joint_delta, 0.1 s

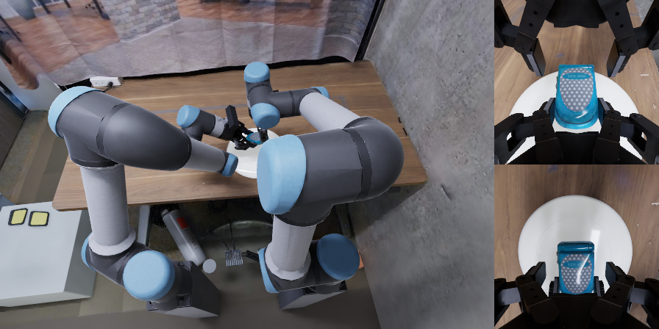R joints -176 -81 113 -122 -94 88, 496 -104 139, 1 -7 -100, -100 -10 -1, 72. L joints -211 -63 123 -186 -127 -320, 491 -65 104, 8 -75 -65, -99 -11 0, 49. Camera -139 -5 957, 52 -3 -86, -9 -100 -2

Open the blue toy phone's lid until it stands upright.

R504516514471500504499 L500500500500500500460
